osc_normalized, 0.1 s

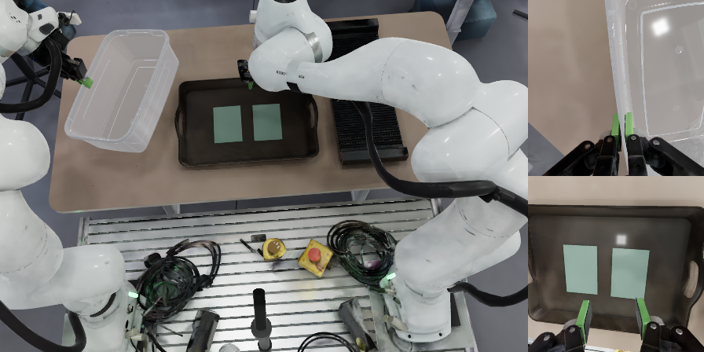R 484 -35 308, 9 15 -98, 8 -99 -14, 55. L 533 429 297, -8 -43 -90, -34 -84 43, 9. Camera -239 -13 1327, 41 -1 -91, -7 -100 -2

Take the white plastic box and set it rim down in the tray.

[0.003, 0.025, 0.165, 0.036, 0.026, 0.021, 0.45, -0.024, -0.147, -0.009, -0.096, 0.013, 0.051, 0.99]
